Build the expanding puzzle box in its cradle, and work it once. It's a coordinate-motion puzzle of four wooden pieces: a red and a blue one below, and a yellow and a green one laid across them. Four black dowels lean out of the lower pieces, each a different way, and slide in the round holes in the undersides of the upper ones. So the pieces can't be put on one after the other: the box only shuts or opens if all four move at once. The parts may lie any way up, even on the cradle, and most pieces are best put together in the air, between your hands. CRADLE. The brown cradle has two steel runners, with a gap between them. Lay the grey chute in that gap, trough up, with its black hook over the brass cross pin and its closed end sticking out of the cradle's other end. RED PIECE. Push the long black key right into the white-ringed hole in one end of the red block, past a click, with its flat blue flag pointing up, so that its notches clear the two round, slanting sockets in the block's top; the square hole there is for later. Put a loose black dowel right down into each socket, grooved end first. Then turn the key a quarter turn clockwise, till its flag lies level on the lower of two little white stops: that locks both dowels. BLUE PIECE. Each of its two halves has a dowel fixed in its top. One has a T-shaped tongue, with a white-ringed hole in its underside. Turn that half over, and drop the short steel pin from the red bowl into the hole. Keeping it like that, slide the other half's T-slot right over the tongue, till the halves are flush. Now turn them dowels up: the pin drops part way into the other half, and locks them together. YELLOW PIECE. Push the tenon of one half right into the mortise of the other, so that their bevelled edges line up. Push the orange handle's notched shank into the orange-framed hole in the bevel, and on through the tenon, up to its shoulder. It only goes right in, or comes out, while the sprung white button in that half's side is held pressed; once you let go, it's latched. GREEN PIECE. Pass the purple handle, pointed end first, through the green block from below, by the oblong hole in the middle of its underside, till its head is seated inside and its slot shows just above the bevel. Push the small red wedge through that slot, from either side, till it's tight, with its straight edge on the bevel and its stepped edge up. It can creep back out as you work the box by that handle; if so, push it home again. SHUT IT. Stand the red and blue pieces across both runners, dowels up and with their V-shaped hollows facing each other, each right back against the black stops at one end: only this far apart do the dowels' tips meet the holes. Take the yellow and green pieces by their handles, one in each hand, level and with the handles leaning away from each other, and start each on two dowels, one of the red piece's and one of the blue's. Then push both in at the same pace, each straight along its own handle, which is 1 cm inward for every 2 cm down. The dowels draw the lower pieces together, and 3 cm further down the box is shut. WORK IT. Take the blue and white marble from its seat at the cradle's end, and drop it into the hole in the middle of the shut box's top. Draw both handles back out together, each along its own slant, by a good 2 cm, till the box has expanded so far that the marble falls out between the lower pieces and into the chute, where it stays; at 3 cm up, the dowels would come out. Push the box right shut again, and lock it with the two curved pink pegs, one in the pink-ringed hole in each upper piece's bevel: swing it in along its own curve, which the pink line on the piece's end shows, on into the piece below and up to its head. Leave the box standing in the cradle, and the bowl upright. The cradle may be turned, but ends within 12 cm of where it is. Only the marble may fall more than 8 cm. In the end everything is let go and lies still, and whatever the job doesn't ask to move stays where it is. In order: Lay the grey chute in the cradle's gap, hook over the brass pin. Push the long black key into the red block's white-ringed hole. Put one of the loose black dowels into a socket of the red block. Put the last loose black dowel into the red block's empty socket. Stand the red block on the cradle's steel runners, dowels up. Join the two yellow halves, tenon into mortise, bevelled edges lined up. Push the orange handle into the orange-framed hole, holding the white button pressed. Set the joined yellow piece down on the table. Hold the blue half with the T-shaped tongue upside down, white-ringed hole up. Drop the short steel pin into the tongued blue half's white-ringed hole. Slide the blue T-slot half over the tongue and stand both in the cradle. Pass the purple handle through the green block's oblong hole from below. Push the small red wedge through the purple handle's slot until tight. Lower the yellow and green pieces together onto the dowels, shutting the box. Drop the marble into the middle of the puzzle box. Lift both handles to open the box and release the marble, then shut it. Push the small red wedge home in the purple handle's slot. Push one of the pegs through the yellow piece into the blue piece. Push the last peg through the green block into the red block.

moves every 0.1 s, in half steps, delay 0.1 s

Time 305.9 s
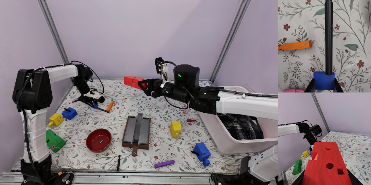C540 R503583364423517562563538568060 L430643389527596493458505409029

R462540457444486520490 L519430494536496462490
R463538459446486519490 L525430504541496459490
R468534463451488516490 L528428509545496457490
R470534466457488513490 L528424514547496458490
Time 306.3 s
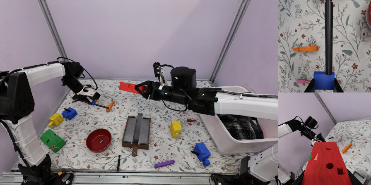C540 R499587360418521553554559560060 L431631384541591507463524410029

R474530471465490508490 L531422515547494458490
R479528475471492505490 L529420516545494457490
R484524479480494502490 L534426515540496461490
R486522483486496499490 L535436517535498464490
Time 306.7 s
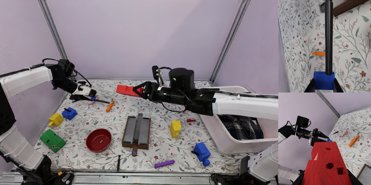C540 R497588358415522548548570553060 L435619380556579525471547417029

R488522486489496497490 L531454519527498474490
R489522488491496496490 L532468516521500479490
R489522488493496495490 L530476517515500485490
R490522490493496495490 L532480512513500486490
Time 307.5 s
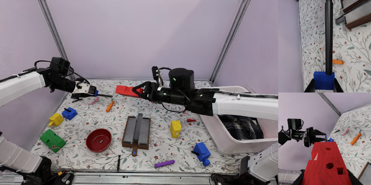C540 R496588357414522547547572552060 L441610379565566536480561423029

R490522490493498495490 L521494513506500494490
R490522490493498495490 L517496514507500496490
R490522490493496495490 L514496517507500496490
R490522490494496494490 L512498518508498498490
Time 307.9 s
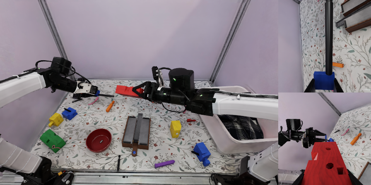C540 R496588357414522547546572552060 L443609378566566536481561423029

R492520491494498494490 L508498518508498498490
R496516493495498496490 L506500519508498498490
R495514491495498496490 L503500521506498499490
R496514493495498496490 L503502521506498499490
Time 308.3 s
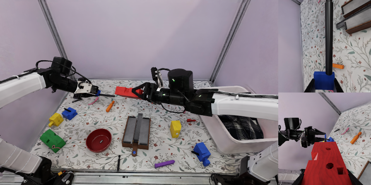C540 R496589357414523546547572551060 L444609377567565536481562423029

R496514493495498496490 L503502521506498499490
R496514493495498496490 L503502521506498499490
R496514493495498496490 L503502521507498501490
R496514493495498496490 L503502521507498501490
R496512493 L503502521507498501490
R495510496 L503502521507498501490
R496506497 L503502521507498501490
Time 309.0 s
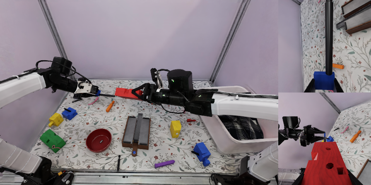C540 R496591356414525545547572550060 L444609377567565536481562424029

L502504520506498499490
L503506517
L500508512
L500508509
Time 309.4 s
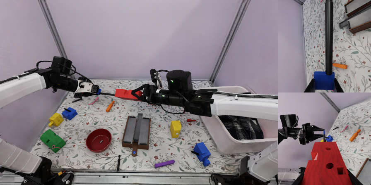C540 R495592356414525545548572550060 L444608379567563539482564426029

L499510507
L498510505
R500496500 L498510505
R500496500 L498512505
R501494502 L498512505
R501494502 L498512505
R500494500 L498512505
R500494500 L498512505
R501494502 L498510505
R501494502 L500510504
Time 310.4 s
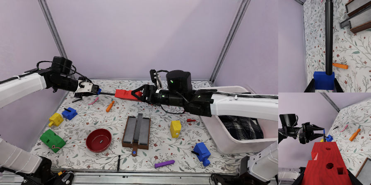C540 R495592356414526545548572550060 L444608379567563539482565426029

R501494502 L499504503
R501494502
R501494502
R501494502
R500494500
R501494502
R501494502
R501494502
R501494502
R501494502
R501494502
R501494502
R498494501
R500494500
R501494502
R500494500
R500494500
R499494503
R499494503
R500494500
R500494500
R500494500
R501494502
R501494502
R500494500
R501494502
R501494502
R499494503
R499496503 L502500499
R501494502 L503498498
R500494500 L508498498502500499490
R500494500 L511496499503502496490
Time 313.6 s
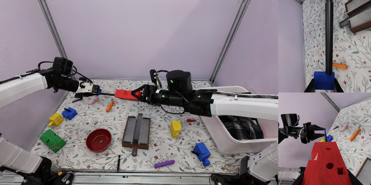C540 R495592356414526544548572550060 L444609380567564538482564425029

R499494503 L516496496
R501494502 L521494493503502494490
R500494500 L520498491502502495490
R500494500 L520498491502502495490
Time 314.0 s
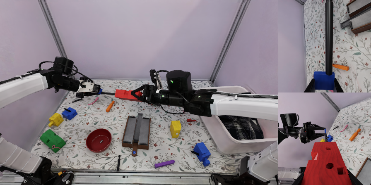C540 R495592356414526544548572550060 L446608380568562539483565426029

R501494502 L517496490504502495490
R500494500 L516496491504502495490
R500494500 L513496490
R499496503 L507492492
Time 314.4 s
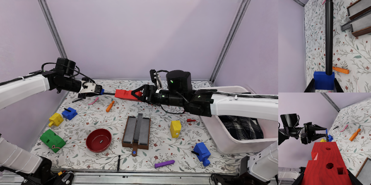C540 R495592356414526544548572550060 L448609380569561539484565426029

R501494502 L505492493
R501494502 L504494491
R500494500 L504494491
R499494503 L504494491
R501494502 L504494491
R501494502 L503494489
R500494500 L503494489
R500494500 L503494489
R501494502 L504494491
R501494502 L503494489
R501494502 L504494491
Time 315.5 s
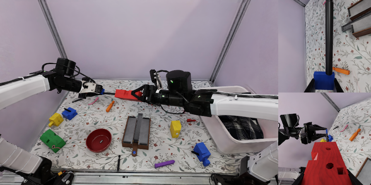C540 R495592356414526544548572550060 L449609380569561539485565426029

R498496501 L502496492
R500494500 L503498494
R501496502 L503498494
R500494500 L503496494
R500494500 L503496494
R500494500 L503496494
R499494503 L503496494
R501494502 L503496494
R500494500 L503498494
R501496502 L502498495
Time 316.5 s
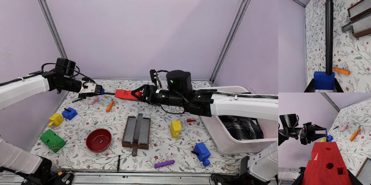C540 R495592356414526544548572550060 L449608379570560539484566426029

R501494502
R501496502
R499496503
R501494502
R500496500
R501494502
R501494502
R501494502
R500494500
R500494500
R498496501
R501494502
R501494502
R500496500
R500496500
R498496501
R501494502
R501494502
R498496501
R500494500
R500496500
R499496503
R498496501
R500494500
R500494500
R500494500
R500496500
R500494500
R501496502
R501496502
R498496501
R500496500
R501496502
R501496502
R501496502
R500496500 L502500499
R498496501 L503498498
R498496501 L503498498501500497490
R500496500 L506498499
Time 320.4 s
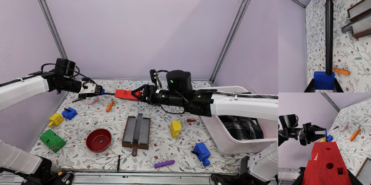C540 R495592356414526544548572550060 L449608379570560539484566427029

R500496500 L506496499
R500496500 L508494498
R500496500 L508494498
R501496502 L508494498
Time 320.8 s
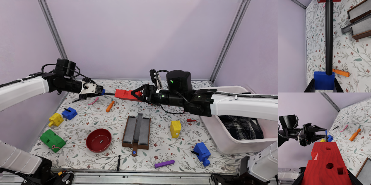C540 R495592356414526544548572550060 L450608378570559539485566427029

R500496500 L506496499
L504496500
L504496500
L506496499
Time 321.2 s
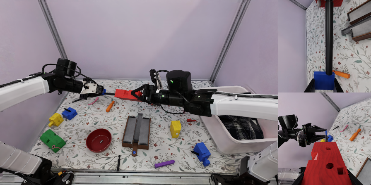C540 R495592356414526544548572550060 L451608378571559539485566427029

L506494499
L506494499
L504494500
L503496501
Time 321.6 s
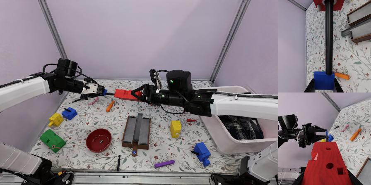C540 R495592356414526544547572550060 L453607377571559538485566427029

L503496501
L499496503
L499496503
L497498504
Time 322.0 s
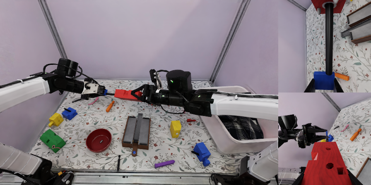C540 R495592355414526544547572550060 L453607376571559538485566427029

L497498504
L497498504
L497498504
L497498504
L497498504
L498498505
L497500504
L499498503
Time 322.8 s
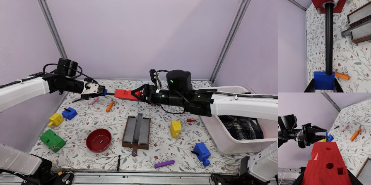C540 R495592355414526544547572550060 L453607376571559539485566427029

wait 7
R500500500 L504496500501502497490
R498502501 L510494497501504497490
L512490493501506497490
R498504501 L517488490499508498490
R498506501 L519486489499510498490
R498508501499500498490 L520482487499512498490
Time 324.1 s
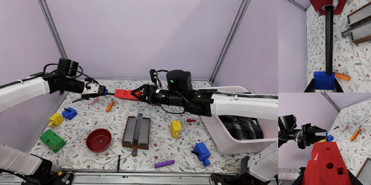C540 R495592356414526544547572550060 L454607376571559539485567427029

R498508501 L522480486499512498490
R498508501 L521480484501510497490
R499508503 L522480483501506497490
R499510503 L522480481
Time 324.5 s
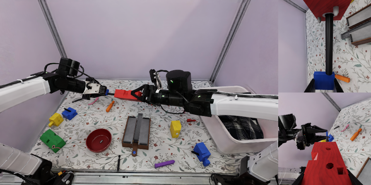C540 R495592355414526544547572550060 L456606375571559538483567427029

R499508503 L522480481502502495490
R500508504 L520482482501500493490
R500508504 L519484485500500491490
R500510504 L525486484497504490490
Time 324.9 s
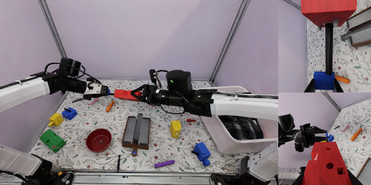C540 R495591355414525544547572551060 L457605374570559539484567427029

R500510504 L531486485497508490490
R500510504 L529486486497510490490
R499510503 L532484484497514490490
R499510503 L537482484498516492490
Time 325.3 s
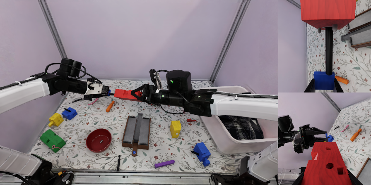C540 R495591355414525544547572550060 L458605373570559540486566427029

R499510503 L540480482496518493490
R499510503 L542478481497518495490
R499508503 L540476482498516497490
R499508503 L538474481499514498490
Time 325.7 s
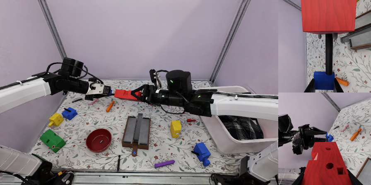C540 R495592355414526544547572550060 L460604372570560539484566427029

R499508503 L538474479498512497490
R499508503 L538476479496510497490
R499508503 L535478480495508496490
R499508503 L535478480497506495490
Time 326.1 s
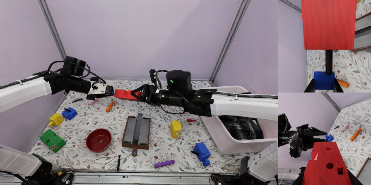C540 R495591355414526544547572550060 L463603371570561538483566427029

R498508501 L533480481497506490490
R498508501 L528480484500504491490
R498506501 L528478484500506488490
R499506503 L528478484504508486490
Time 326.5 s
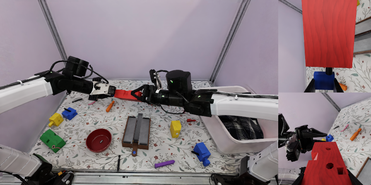C540 R495592355414526544547572550060 L466602369570561538484565426029

R499506503 L528478484504508486490
R498506501 L531476485504510486490
R498506501 L536474482505512488490
R498506501 L536474482505514488490
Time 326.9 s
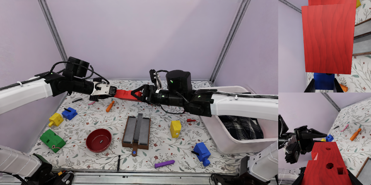C540 R495592355414526544547572550060 L467602369570560539485566426029

R498506501 L536474482504514491490
R497506499 L537474480503514494490
R498506501 L538472479503512494490
R498506501 L538472479500510496490
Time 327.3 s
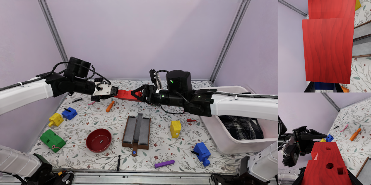C540 R495592355414526544548572550060 L469602368570559539484567427029

R498504501 L537470480500510496490
R498504501 L534470483498508497490
R498506501 L531470482497510495490
R497510504 L531472482495512491490
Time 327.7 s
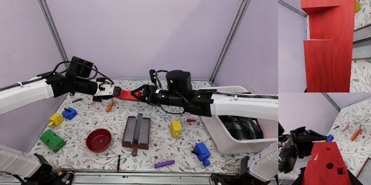C540 R495592355414526544547573550060 L472600366570560539484566427029

R497512502 L535470480496516489490
R497514504 L538468479495516487490
R497516504498500497490 L542464477496520484490
R496518505 L544460473495522480490
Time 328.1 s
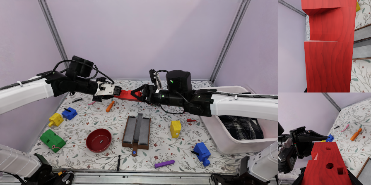C540 R495591355414525544547573550060 L472600366569560539484566426029

R496520505 L550456470496526477490
R495524503 L552450466497530474490
R495524503 L552450466497530474490
R495526503497500495490 L557446463498532471490
R493528504497500495490 L560444460500536470490
R493530504497500495490 L562440456501538469490
R493530504496500493490 L567436451502542467490
R493532504496500493490 L569434448502544467490
R491534505496500493490 L573430446504546466490
R491536505496500493490 L575426442506548465490
R491536505496500493490 L579422440507548464490
R491538505495500491490 L581420436509550463490
R491540505495500491490 L584416433511552462490
R490540506495500491490 L585414432511552462490
R490542506495500491490 L588410428512554459490
R500500500500500500490 L500500500500500500490
hold
L503498498
L505498497
L505496497501502497514
L505498497499502498514
L505498497499502498513
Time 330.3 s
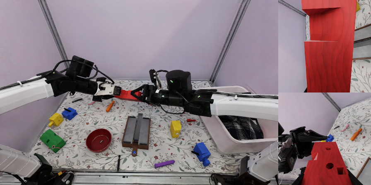C540 R495592355414526544547573550060 L472600366569560539484566426035

L503498496
L503498496
L503498496
L503498496
L503498496
L503498496
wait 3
L498496497
L492492493
L483484486
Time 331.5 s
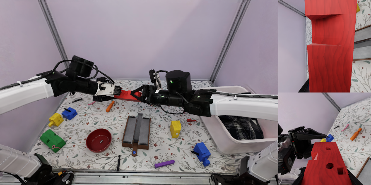C540 R495592355414526544547573550060 L472600366570560539485566426041

L471480482
L466482468496494500500
L465488462491488500500
L471506457484476500500
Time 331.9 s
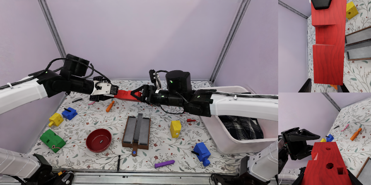C540 R495592355414526544547573550060 L470595362571558539486567427041

L477532455476464502500
L488558454469454501500
L489568460465446503500
L488570466464438502491
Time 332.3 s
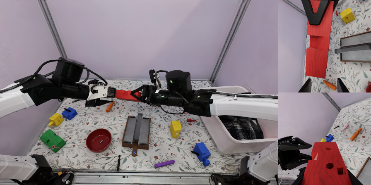C540 R495592355414526544547573550060 L469595352569559542496561421041

L486564471466434501491
L484564472468430500494
L483562473469430499500
L481562474470428500500
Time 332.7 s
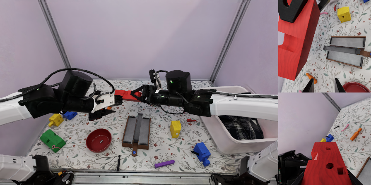C540 R495592355414526544547573550060 L471603343560565546515548413033

L478560473470428500500
L480562472471428502500
L480568472471428505500
L482566471472430504500
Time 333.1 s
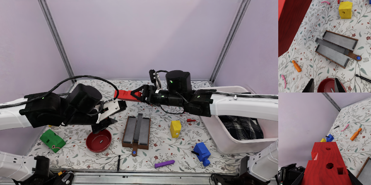C540 R495592355414526544547573550060 L472608335552570549535535413033

L483556473474430503500
L484546472477430499500
L489538472478430498500
L492534470480430497500
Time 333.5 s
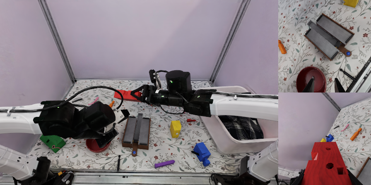C540 R495592355414526544547573550060 L473619326537579548556522420033

L491534468481432499500
L490536466481432499500
L489538467482434501500
L489538465482434501500
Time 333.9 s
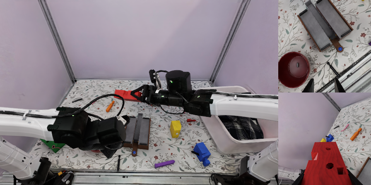C540 R495592355414526544547573550060 L474625318526585545576510436033

L491538464480436502500
L493538458480438502500
L492540457478440501500
L493542456479440503500
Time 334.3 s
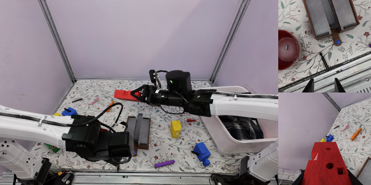C540 R495592355414526544547573550060 L476632309515591539592501462033

L492542457479442503500
L492530473485456506500
L489530481490464506500
L491528489492470507500
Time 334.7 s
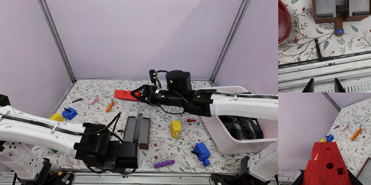C540 R495592355414526544547573550060 L477637302510595531599495485033

L492532491494474506500
L493528495498482508500
L491528500499488507500
L487528505500490509500
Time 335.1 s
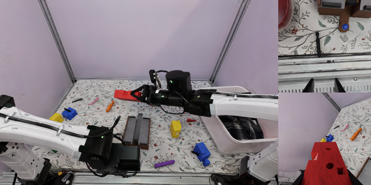C540 R495592355414526544547573550060 L478640300507596526600493496033

L486532508501492511500
L481538511503492514500
L477536513504492516500
L477536515504494516500
